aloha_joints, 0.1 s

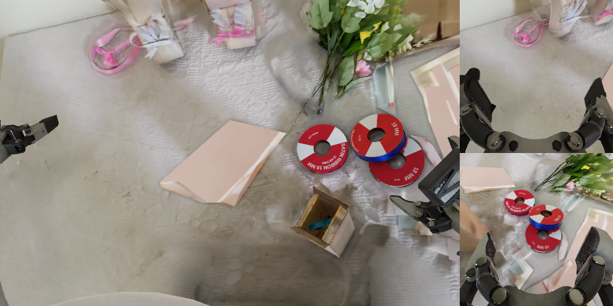R joints -122 -73 120 -115 -69 -57 11, 298 -290 138, 72 59 -36, 63 -77 0, 110. L joints 84 -84 -116 -119 59 -35 -69, 457 332 234, 80 -25 -55, -31 -95 -1, 121. Camera 122 -218 855, 31 27 -91, -5 -95 -30
[1.460, -1.472, -2.028, -2.071, 1.038, -0.613, -1.203, 1.00, -2.130, -1.277, 2.102, -2.013, -1.197, -0.992, 0.184, 0.91]

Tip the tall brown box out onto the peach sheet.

[1.460, -1.472, -2.028, -2.071, 1.038, -0.613, -1.203, 1.00, -2.218, -1.216, 2.054, -1.950, -1.370, -0.996, -0.112, 0.91]
